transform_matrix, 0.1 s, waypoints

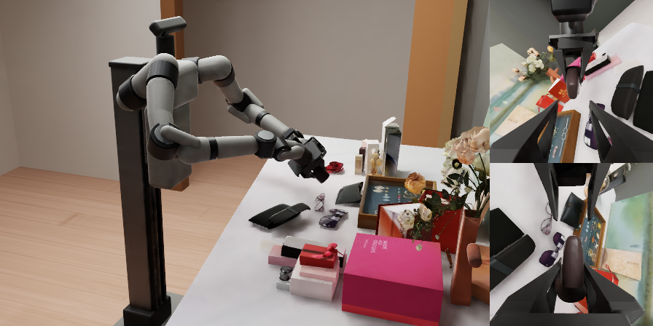R 551 7 179, 35 66 -66, 66 33 67, 36. L 515 87 178, 50 -86 -6, -64 -32 -70, 51. Base. Camera 971 -1629 818, -36 87 -34, 93 38 0
right matrix: -0.667 0.660 0.345 0.551 0.670 0.330 0.665 0.007 0.325 0.675 -0.663 0.179; gripper: 0.036
left matrix: -0.586 -0.638 0.498 0.515 -0.390 -0.316 -0.865 0.087 0.710 -0.702 -0.064 0.178; gripper: 0.051
base: 0.000 0.000 0.000

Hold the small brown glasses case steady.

right matrix: -0.671 0.657 0.343 0.551 0.665 0.330 0.670 0.007 0.327 0.678 -0.658 0.179; gripper: 0.030
left matrix: -0.585 -0.642 0.496 0.523 -0.387 -0.317 -0.866 0.076 0.713 -0.698 -0.063 0.177; gripper: 0.052
base: 0.000 0.000 -0.001
